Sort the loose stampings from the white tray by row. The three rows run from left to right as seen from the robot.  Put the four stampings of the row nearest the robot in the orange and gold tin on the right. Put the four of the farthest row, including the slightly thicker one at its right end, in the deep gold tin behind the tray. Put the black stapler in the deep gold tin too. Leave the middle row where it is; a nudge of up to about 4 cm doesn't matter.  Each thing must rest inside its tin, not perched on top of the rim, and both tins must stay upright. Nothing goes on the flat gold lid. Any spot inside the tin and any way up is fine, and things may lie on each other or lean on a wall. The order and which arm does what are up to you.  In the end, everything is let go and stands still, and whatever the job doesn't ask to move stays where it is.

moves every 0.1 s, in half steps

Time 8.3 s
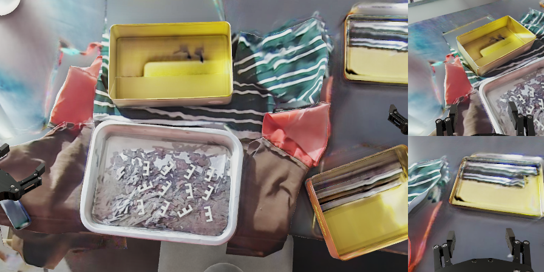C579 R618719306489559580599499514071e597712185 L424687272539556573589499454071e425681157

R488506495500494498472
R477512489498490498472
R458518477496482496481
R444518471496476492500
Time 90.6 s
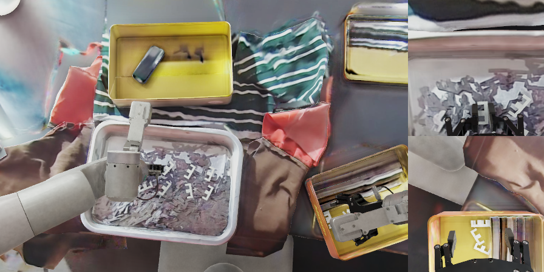C579 R580731243462591486466500594069e651643192 L469751276501598518600500495013e404658228

L498474504
L500474504
L500476502
L500486502
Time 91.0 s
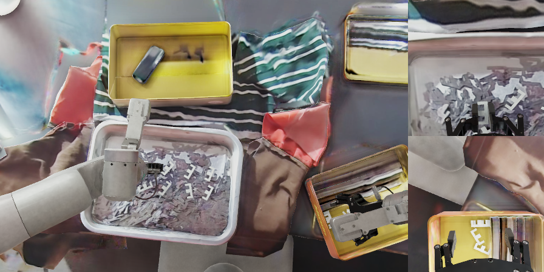C579 R580731243462591486466500594069e651643192 L469747276501598519600500495013e403657227

L500494502
hold
hold
L501496508
L501494512502502502500
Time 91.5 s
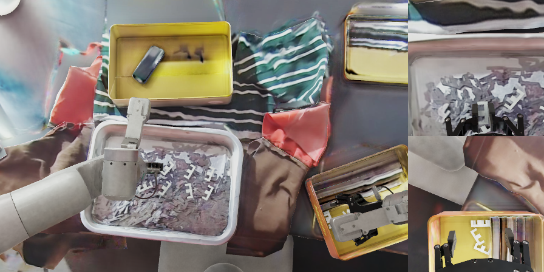C579 R580731243462591486466500594069e651643192 L469746276501598518600500494013e403656227

L503492522
L506488526
L506486530502502500500
L506488530
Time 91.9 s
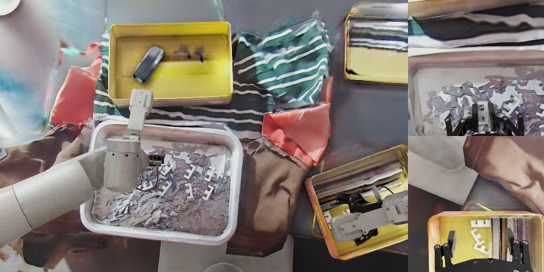C579 R580731243462591486466500594069e651643192 L470744281501598520600500493013e404657230

L506488528502502500500
L506488528
L506488530502504500500
L506486530
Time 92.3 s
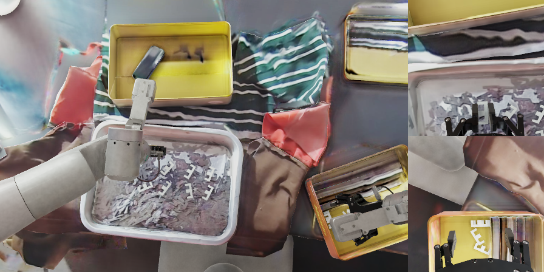C579 R580731243462591486466500594069e651643192 L471742285501598520600501491013e405657232

L506486528
L506486530502502500500
L508488530
L508488528
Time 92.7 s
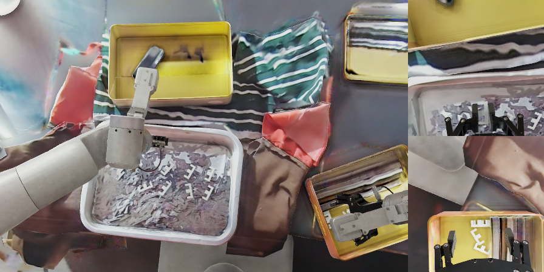C579 R580731243462591486466500594069e651643192 L473739291502598521599500490013e407657235

L506486528502502500500
L506486530
L506488530502502500500e509488519
L506488528502504500500e509486519
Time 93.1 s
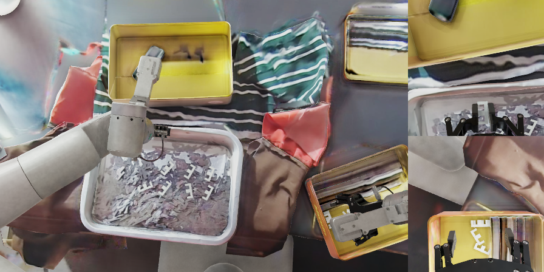C579 R580731243462591486466500594069e651643192 L474736297503597522599500488013e409656238

L506488528
L506488528
L506490528500502500500
L506488528
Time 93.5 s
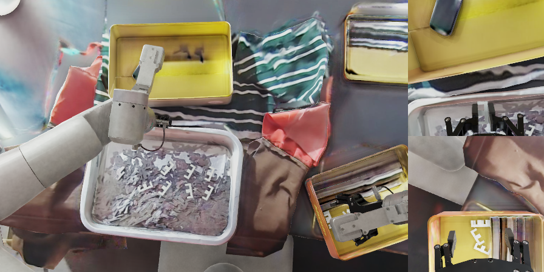C579 R580731243462591486466500594069e651643192 L475734301503598522599500486013e410655241

L508488528502502500500
L506488530
L506488530502504500500
L508488530
